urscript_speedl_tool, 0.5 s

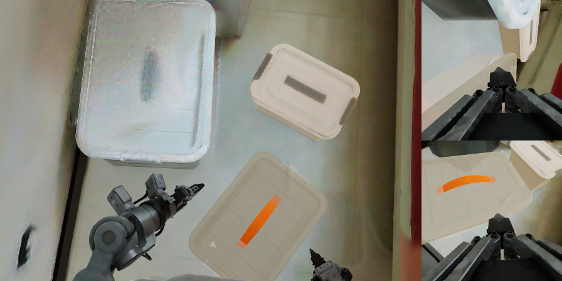R 241 1179 26, -25 69 67, 84 -18 51, 0. L -23 1177 184, 59 66 46, 51 -75 43, 0. Camera 1425, 0 97 25, 100 0 0

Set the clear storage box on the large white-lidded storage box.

speedl(in_tool([-0.020, -0.011, 0.007, 0.06, -0.08, -0.10]), a=5) # right
rq_move(255) # right
speedl(in_tool([-0.007, -0.010, 0.023, -0.01, -0.13, -0.22]), a=5) # left
rq_move(255) # left
